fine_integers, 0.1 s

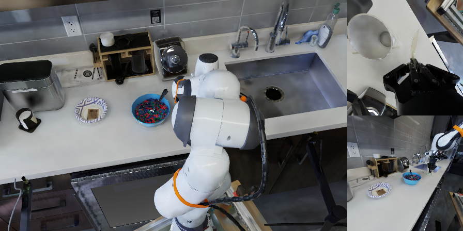R 355 -245 80, 0 1 -100, -56 83 1, 10. Camera -343 236 1197, 54 -27 -80, -45 -90 0
35464,-24469,8026,9150,-30041,-104,974

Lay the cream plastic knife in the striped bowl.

36888,-22743,9205,9131,-29974,-15,0
